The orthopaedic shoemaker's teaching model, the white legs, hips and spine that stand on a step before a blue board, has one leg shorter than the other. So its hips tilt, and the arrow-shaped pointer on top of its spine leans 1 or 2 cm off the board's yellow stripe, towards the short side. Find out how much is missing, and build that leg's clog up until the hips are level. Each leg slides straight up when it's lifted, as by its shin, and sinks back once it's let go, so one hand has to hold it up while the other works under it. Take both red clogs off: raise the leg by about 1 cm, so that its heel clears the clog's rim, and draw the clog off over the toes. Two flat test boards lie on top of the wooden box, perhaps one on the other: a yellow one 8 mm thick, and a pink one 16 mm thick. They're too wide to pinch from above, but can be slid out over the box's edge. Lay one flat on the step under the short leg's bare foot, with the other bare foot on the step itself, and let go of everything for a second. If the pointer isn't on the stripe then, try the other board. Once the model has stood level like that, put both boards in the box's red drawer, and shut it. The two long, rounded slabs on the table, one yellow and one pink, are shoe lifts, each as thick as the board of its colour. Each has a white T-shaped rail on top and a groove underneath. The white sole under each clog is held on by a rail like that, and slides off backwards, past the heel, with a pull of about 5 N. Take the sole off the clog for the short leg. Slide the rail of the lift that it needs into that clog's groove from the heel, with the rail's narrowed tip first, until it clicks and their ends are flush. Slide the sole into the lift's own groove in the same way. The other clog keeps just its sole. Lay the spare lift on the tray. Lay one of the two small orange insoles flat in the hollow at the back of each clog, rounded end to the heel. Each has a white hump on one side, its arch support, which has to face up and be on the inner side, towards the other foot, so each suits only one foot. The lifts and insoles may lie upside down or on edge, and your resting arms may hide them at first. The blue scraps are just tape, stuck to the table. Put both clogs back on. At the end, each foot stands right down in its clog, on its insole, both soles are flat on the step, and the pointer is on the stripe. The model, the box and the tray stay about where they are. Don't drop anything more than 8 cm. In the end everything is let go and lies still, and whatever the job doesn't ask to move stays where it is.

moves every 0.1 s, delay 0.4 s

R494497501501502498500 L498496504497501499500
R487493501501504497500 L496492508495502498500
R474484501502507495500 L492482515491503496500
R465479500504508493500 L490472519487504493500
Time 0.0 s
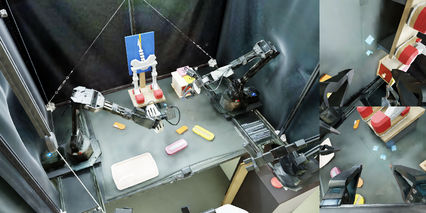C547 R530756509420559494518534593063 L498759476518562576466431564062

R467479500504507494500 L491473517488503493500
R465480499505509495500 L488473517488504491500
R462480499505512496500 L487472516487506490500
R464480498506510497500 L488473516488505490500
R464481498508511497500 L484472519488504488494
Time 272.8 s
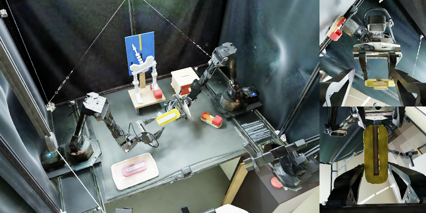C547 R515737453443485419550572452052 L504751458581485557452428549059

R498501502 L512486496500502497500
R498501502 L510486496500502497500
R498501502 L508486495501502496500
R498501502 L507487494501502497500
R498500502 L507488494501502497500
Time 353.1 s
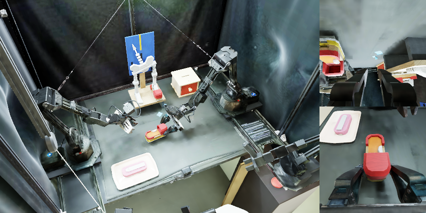C547 R499778462421550464458499591050 L469764471561558553441489580017

R492500503499505501490 L500468532510496489505
R493500502499503501490 L500476524507498493500
R487502503499507501490 L505474524507500492509
R481504506499511501490 L510469527507501488509
R480504506498512501490 L510469529508501489505
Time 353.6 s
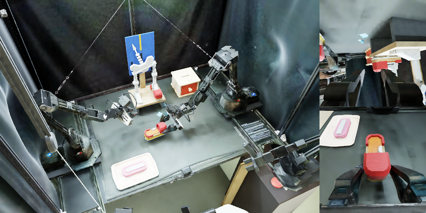C547 R498775463419548466460499592050 L467754482563545563434489574026

R477505507497515501490 L508474530507504491509
R484504504498510501490 L506482522505504494508
R481504506498513501490 L505483526505506493500
R479505508499517502490 L502486528502510493507
R477504508498521502490 L496489532501513494507
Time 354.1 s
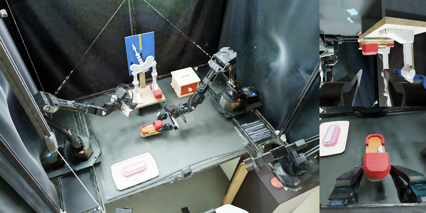C547 R492775467414546477473499596050 L468744492568531567431495573037

R481504506497521502490 L487493533501515497505
R489504502498514501490 L489497522502513500500
R490504503498514501490 L484501523501514501500
R492503500499509500490 L492498515501511500500
R493503500499511500490 L485503523502510500500
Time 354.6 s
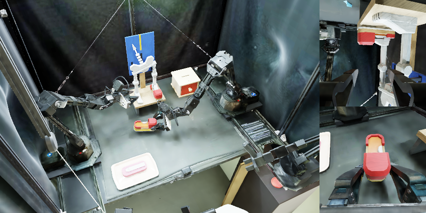C547 R484775472409542498498500600050 L468740503578523559439503580049

R493503499499513500490 L483507528504511499500
R493503498499513500490 L482508529504510498500
R495503498499515500490 L484507527504507498500
R495503500499518500490 L489506522504506499500
R498503499499520499490 L494501515504503499500
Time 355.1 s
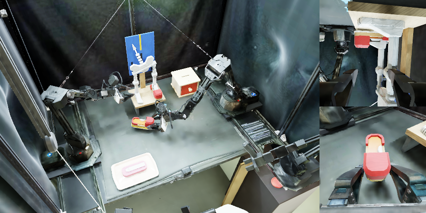C547 R481775476410541516518502598050 L462743510587524543455503589049

R499502498499521498490 L496497510504501499500
R501501497499521498490 L499495507503500499500
R503499497499521498490 L499494507
R504497498499521498490 L499494507
R505495498498521498490 L499493507
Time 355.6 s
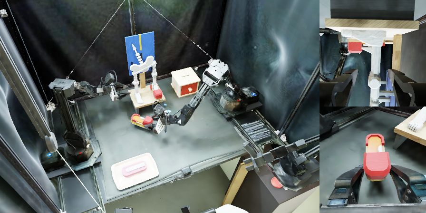C547 R479775478418542540545502590050 L456748518591522534464502593049

R506491498498521498490 L498495505
R507488498498521498490 L499497504
R508486499498520497490 L500498502
R509485499498520497490
R508482500498519498490
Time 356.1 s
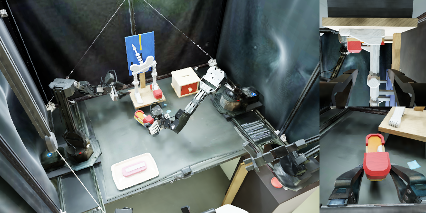C547 R482773480438545564572501569050 L456747519591521535465500594049

R506481501497517499490
R502486501498510500490
R498489503499505500490
R494489506
R493488506500502501490
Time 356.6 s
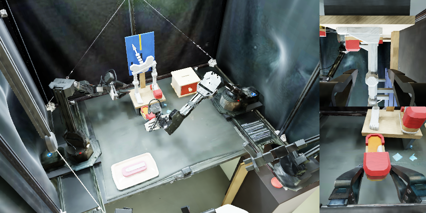C547 R488767480463549579590499543050 L456747519591520535464500593049

R493488505
R493487505500502502490
R493487504
R492487503
R491488504
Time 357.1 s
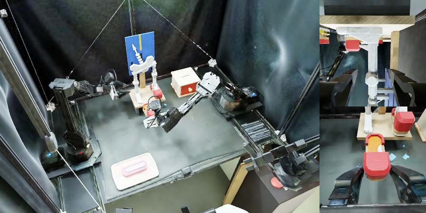C547 R490762481471551581593497535050 L456747519591520535464500593049

R492490503
R493492503
R493492502
R494492502
R494493502500499503490
